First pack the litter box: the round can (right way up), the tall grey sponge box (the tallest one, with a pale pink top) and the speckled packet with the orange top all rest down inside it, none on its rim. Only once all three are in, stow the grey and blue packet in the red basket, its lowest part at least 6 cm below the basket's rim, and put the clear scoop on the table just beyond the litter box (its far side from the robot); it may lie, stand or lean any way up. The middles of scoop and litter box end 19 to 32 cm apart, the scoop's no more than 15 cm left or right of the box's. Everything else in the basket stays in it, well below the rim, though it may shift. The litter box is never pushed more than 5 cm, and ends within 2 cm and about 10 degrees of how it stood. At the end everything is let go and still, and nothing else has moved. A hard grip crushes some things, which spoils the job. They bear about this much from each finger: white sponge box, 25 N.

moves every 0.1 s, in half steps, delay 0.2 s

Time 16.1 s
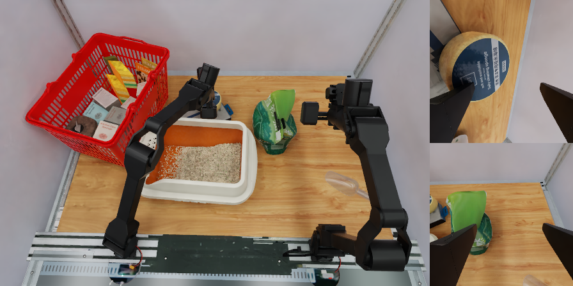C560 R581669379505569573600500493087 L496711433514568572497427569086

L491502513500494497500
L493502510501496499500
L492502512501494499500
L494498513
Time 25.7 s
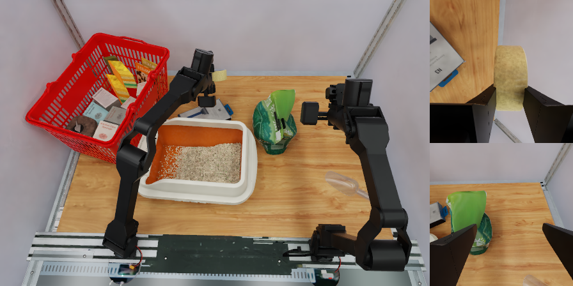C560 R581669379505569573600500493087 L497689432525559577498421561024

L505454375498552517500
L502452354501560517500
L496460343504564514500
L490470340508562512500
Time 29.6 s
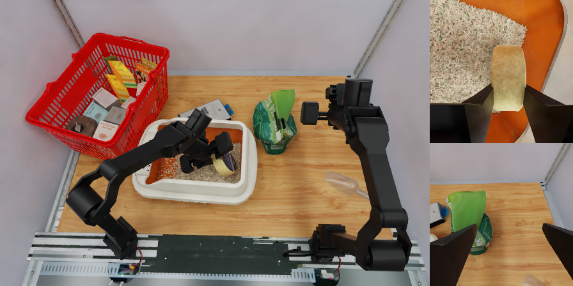C560 R581669379505569573600500493087 L502709354557581513580442515036

hold
hold
hold
L490508499500500500516
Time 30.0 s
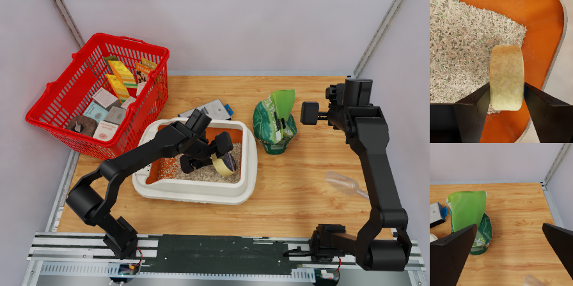C560 R581669379505569573600500493087 L502709354557581513580442516040

L481516497500500500516
L484514497500500500507
L487512496500500500513
L483516498500500500515
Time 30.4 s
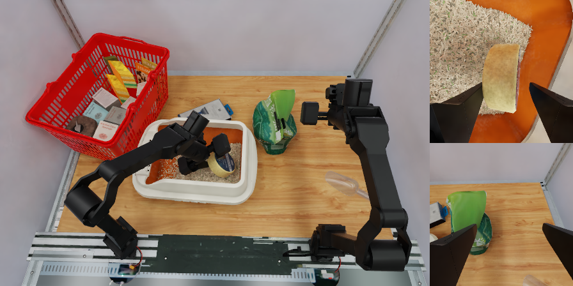C560 R581669379505569573600500493087 L500711353557581513580442516057

L489512498500500500506
L493514499500500500505
L493520499500502500506
L493518499
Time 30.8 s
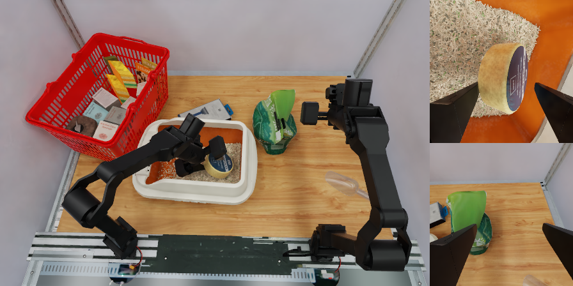C560 R581669379505569573600500493087 L497714353557581513580442516073

L494516500500500500506
L494520500501500499506
L496518499
L490512499
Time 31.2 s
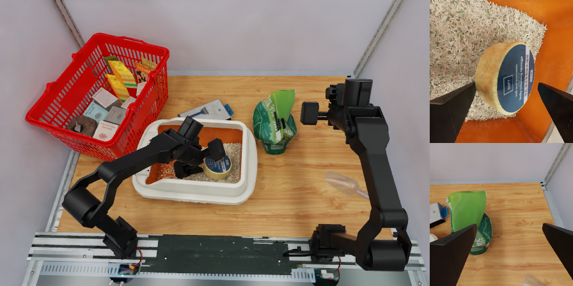C560 R581669379505569573600500493087 L496717352557581513580442515083

L484510497
L484508497
L486502498
L486500498
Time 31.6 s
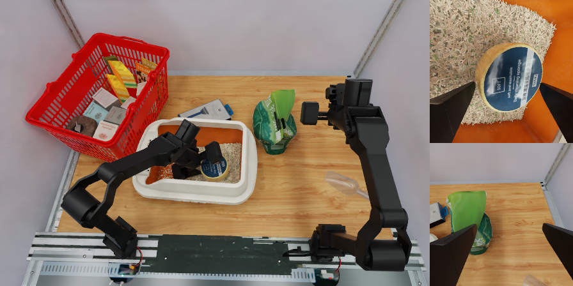C560 R581669379505569573600500493087 L494720352557581513580442516085

L486498498
L491500498
L494486497
L496476499
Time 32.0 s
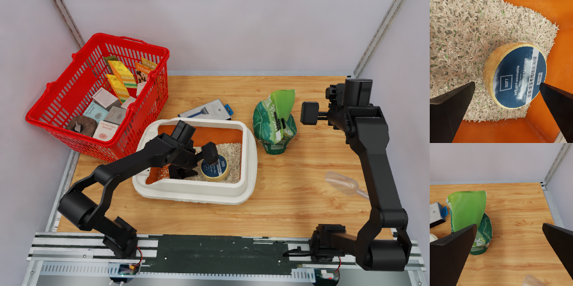C560 R581669379505569573600500493087 L491720351557581513580442516085

L496468499501500501494
L494470500500500500494
L497480500
L499492501
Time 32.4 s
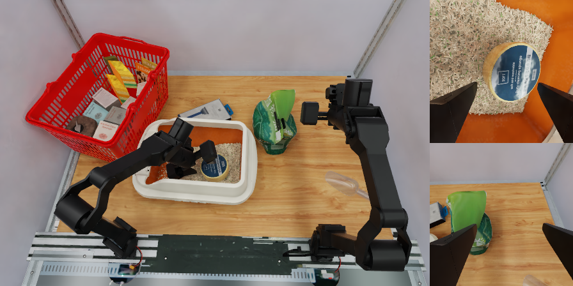C560 R581669379505569573600500493087 L490716351557581513580442516079

hold
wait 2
L498492509501496499500
L492472530503490500500
L482444556506482497500
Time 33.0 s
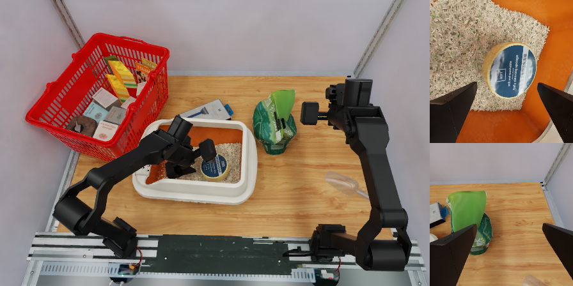C560 R581669379505569573600500493087 L490714351557581513580442516079

L466418580507472495500
L450402592507466495500
L435390593510462495500
L424382588512462495500
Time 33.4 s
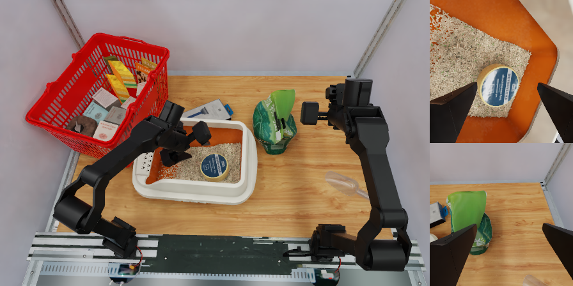C560 R581669379505569573600500493087 L485702364556579524575439525079

L416386575510462495500
L415394558510464495500
L422408542508468497500
L439432526507476498500
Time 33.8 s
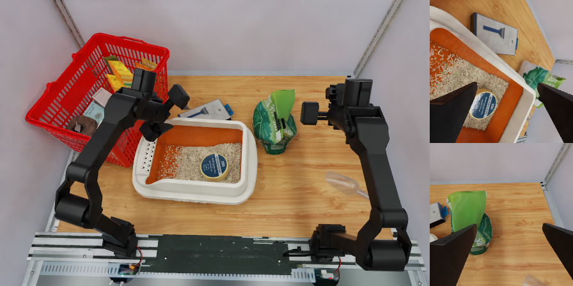C560 R581669379505569573600500493087 L470679381549575544565434539079

L463458515504486498500
L486486506501494499500
hold
hold
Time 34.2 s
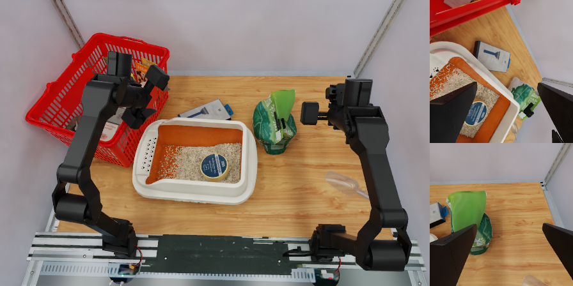C560 R581669379505569573600500493087 L459667386543572554558432545079

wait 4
L491496513500496500500
L470490548503488503500
L439486588505476507500
L415486612506470508500
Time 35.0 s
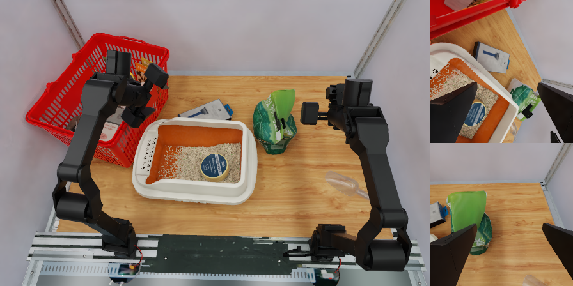C560 R581669379505569573600500493087 L458666389542572555557432546079

L404488613506468508500
L410494594507472507500
L438500560504482504500
L473502527501492501500
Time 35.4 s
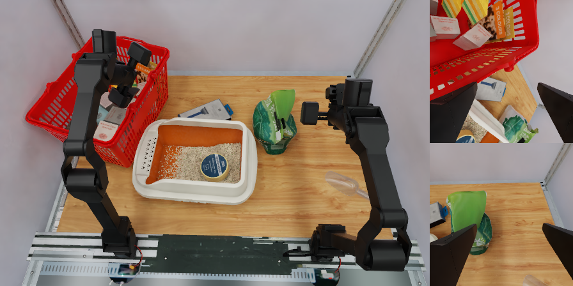C560 R581669379505569573600500493087 L442665410527571565551433554079

L496500504
L500500500
hold
hold
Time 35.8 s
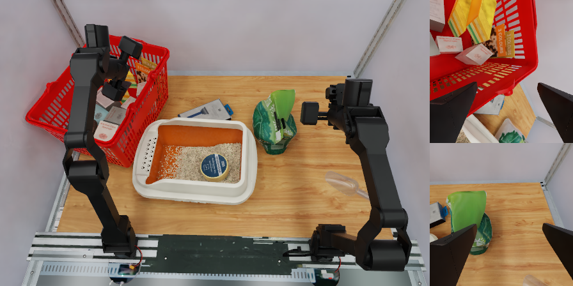C560 R581669379505569573600500493087 L436665415522571567548432556079

hold
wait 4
L498512509496496499500
L493544529487486491500
L487584550476472481500
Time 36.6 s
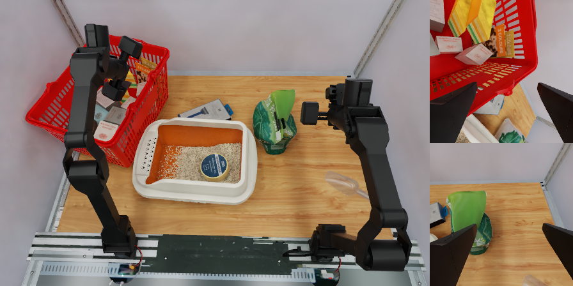C560 R581669379505569573600500493087 L436665415522571567548432556079

L483614563469460478500
L482622562468456479500
L484608548472462483500
L490574529481476488500
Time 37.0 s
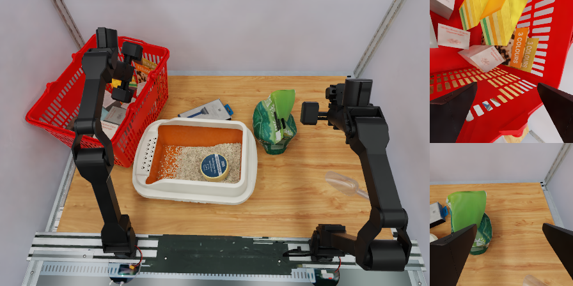C560 R581669379505569573600500493087 L434682425517579558526439575079

L498530511493490493500
L497506503
L500500500
hold
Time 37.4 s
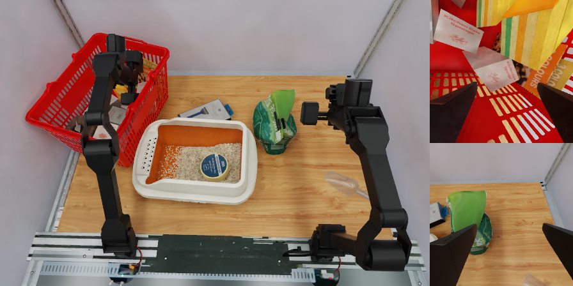C560 R581669379505569573600500493087 L432695430514584552510447584079

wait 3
L501510501499500501506
L500520506497500500506
L500530506494500500500
L502532507494500500500
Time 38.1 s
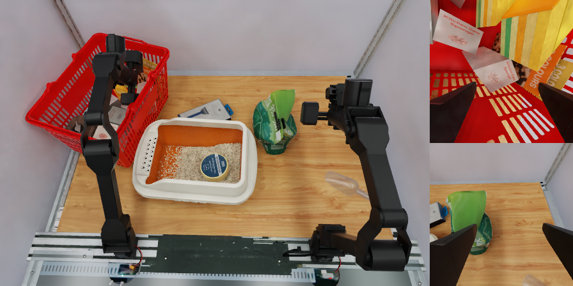C560 R581669379505569573600500493087 L432696431514584552510447584084

L503528506494502500500
L499528507494502500500
L502518504
L500518503496500499500
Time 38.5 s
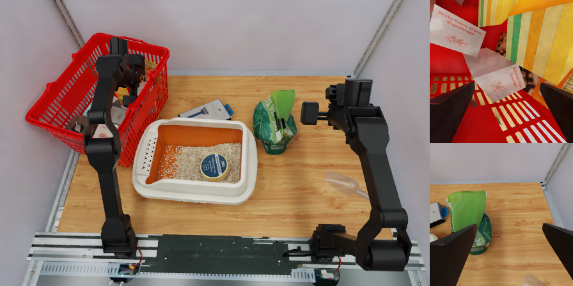C560 R581669379505569573600500493087 L432702432515586548511450586086

L500520503
L503518503
L501518501
L501516501
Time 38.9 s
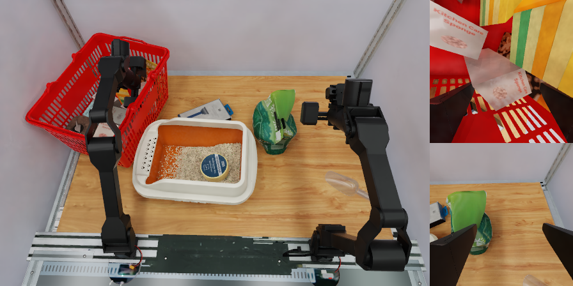C560 R581669379505569573600500493087 L432705432515587546511452587086

L501518501
L500512500
L501506499500500500495
L500502500497500500495
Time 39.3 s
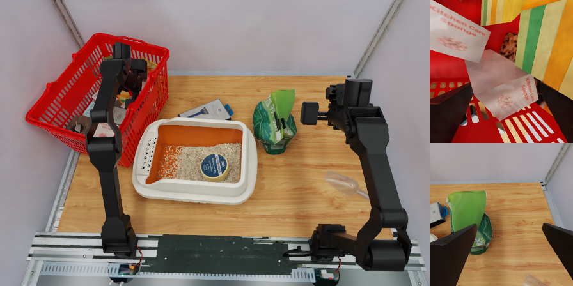C560 R581669379505569573600500493087 L432708433515587546511452587086

L501502499497500500492
L500502500500500500492
L500504500500500500492
L503502500500500500492
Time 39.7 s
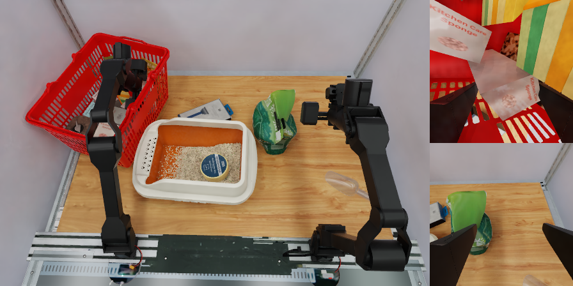C560 R581669379505569573600500493087 L432709432515588546511452587073

L500500500500500500495
L500502500500500500492
L500500500500500500495
L499500499500500500492
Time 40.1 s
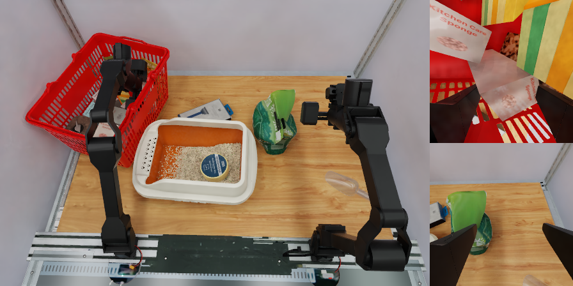C560 R581669379505569573600500493087 L432709433515587546511452587065

L500500500500500500492
L499500501500500500495
L501498501500500500492
L503500500500500500495
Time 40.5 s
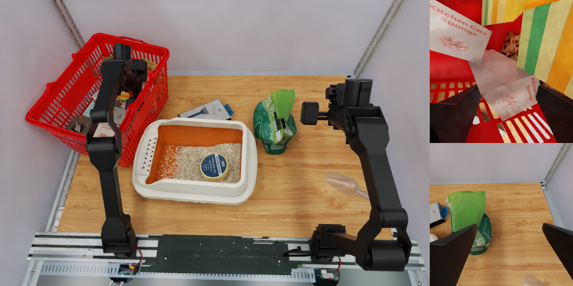C560 R581669379505569573600500493087 L432709432515587546511452587063

L500500500500500500495
L500488500503500500506
L496474499
L501484499
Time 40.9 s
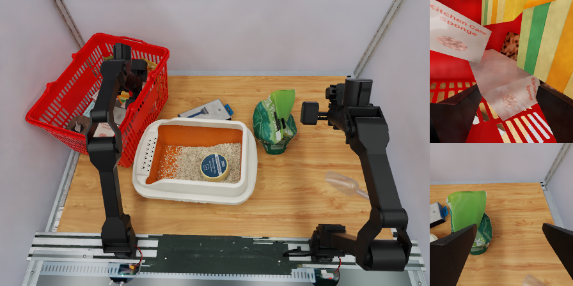C560 R581669379505569573600500493087 L432709433515587546511452587062

L501478501504500501500
L500476500506500500500
L501480499
L500490500
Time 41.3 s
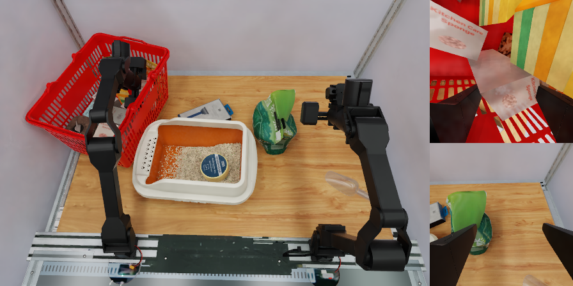C560 R581669379505569573600500493087 L432705433515587548511451586063

hold
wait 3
L501486496501502501500
L502450486507508501500
L504404469516516503500
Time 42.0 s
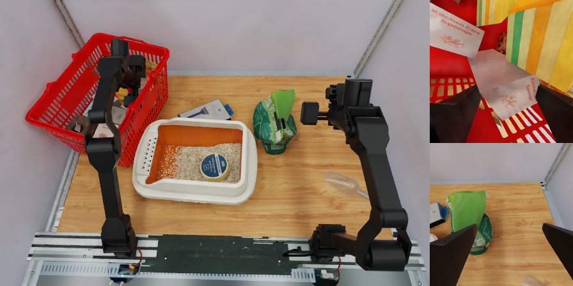C560 R581669379505569573600500493087 L432703432515586549511449585063

L506358449526522504500
L506332425530526508500
L509322400533530511500
L511322380539532514500
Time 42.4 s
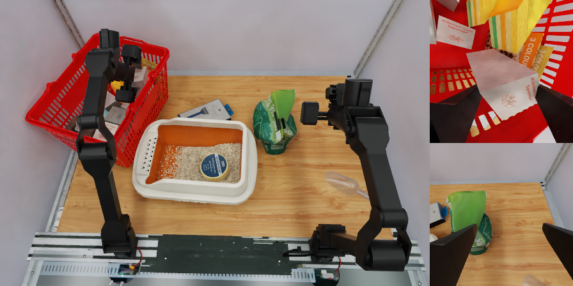C560 R581669379505569573600500493087 L433681425519580557522440577063

L513332366540530515500
L512350358538528515500
L515376360533526517500
L513404378529520515500
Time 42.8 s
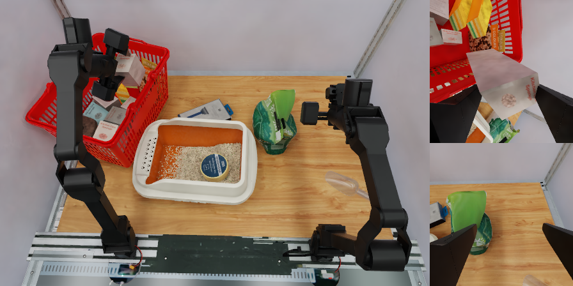C560 R581669379505569573600500493087 L435646401527564572542425552063

L512432403523514513500
L507464442515510508500
L503486476506504503500
L500500494
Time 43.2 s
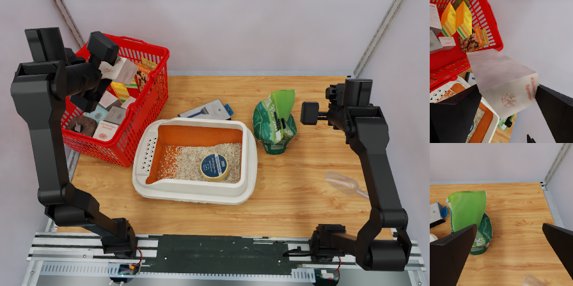C560 R581669379505569573600500493087 L438627379531553579554422530063

hold
hold
hold
hold
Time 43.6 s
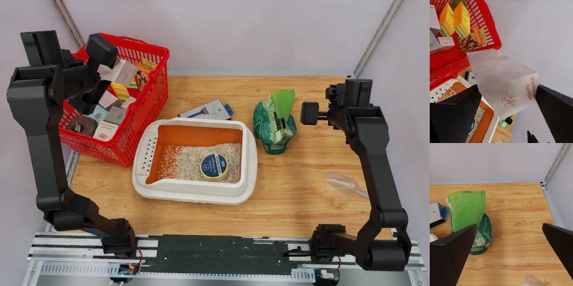C560 R581669379505569573600500493087 L438627377532552579555422529063

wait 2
L506508497499502501500
L523530489492508503500
L544560478483516504500
L561584466478524507500
L568600451474528508500
L566610438474528511500
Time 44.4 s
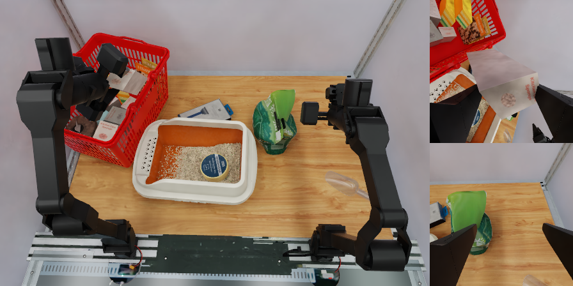C560 R581669379505569573600500493087 L444634374537558572559425530062

L559610432475528513500
L548600435478526512500
L535580443483522509500
L518552462489514506500
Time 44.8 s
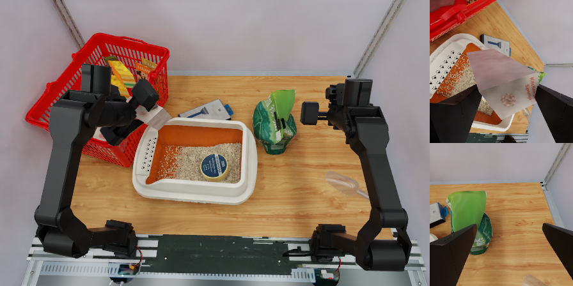C560 R581669379505569573600500493087 L457656361544573552570436530062

L506522487494506503500
L500504497
hold
hold
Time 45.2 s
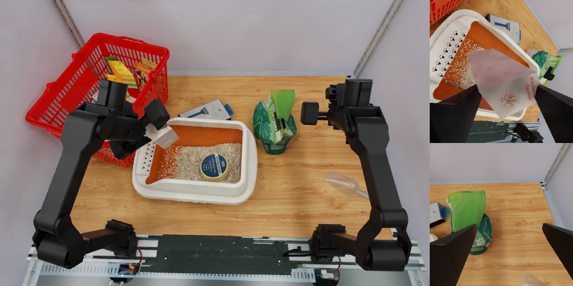C560 R581669379505569573600500493087 L460664354545578544575440528062

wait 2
L501512501497498500500
L507538507489494498500
L510578509479488497500
L513608509470484494500
L513628501466480496500
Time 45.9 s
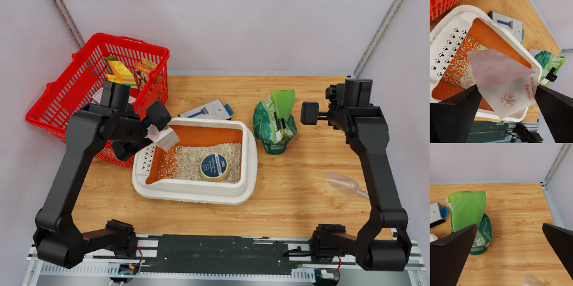C560 R581669379505569573600500493087 L461669355545579541574441533062

L509634490466478496500
L507624480469480499500
L503600479474484499500
L501562484484492499500
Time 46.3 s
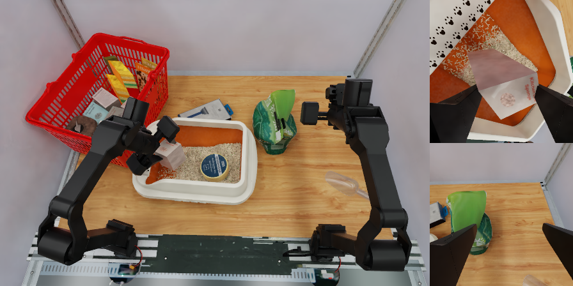C560 R581669379505569573600500493087 L463694354542586529566449555062

L498526493494496500500
L500504497
hold
hold
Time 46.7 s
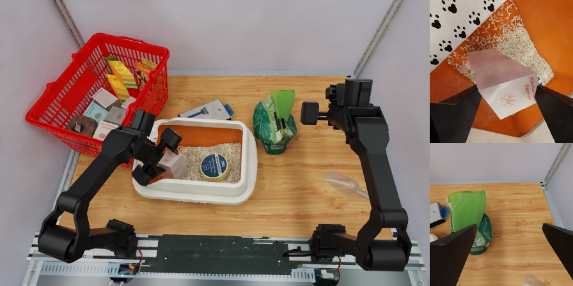C560 R581669379505569573600500493087 L463704351541588523563455563062

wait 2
L500510500
L500516500
L499520501
L501520501
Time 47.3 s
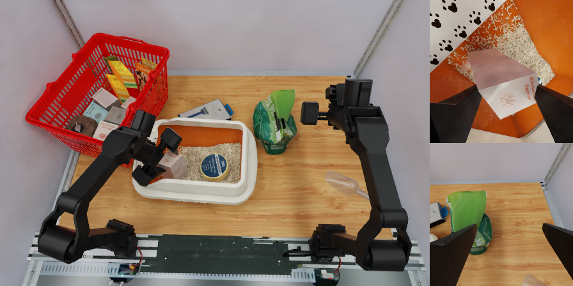C560 R581669379505569573600500493087 L463705351541588523563455563062

L501514501
L500508500497500500520
L500504497497500500520
L500502500500500500510
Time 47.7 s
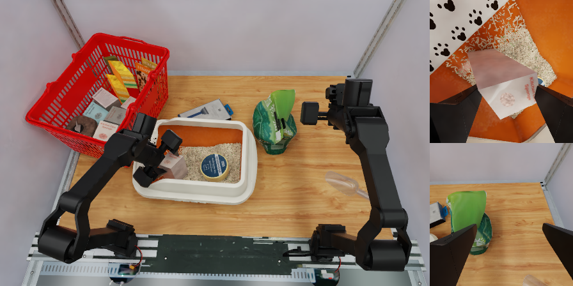C560 R581669379505569573600500493087 L463708351541588524562454563067

hold
hold
hold
hold
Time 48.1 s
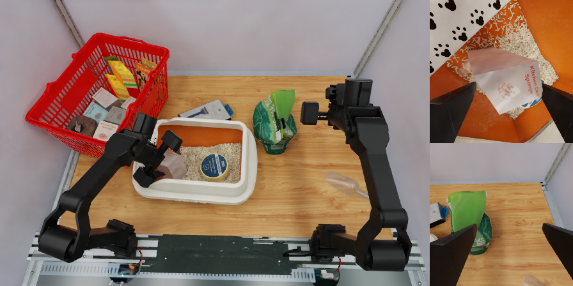C560 R581669379505569573600500493087 L463708351541588523562454563082

L499492499
L496484496
L494476497
L496476499
L496478499
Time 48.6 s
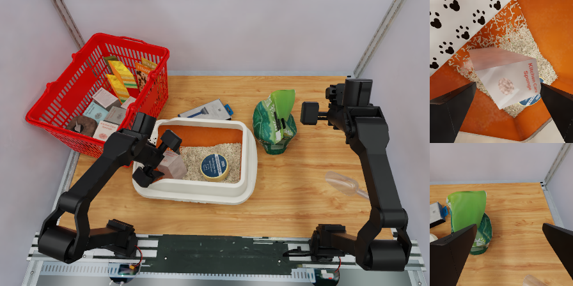C560 R581669379505569573600500493087 L463706351541588523562455564082

L497478497
L494476497
L496474499
L497486500
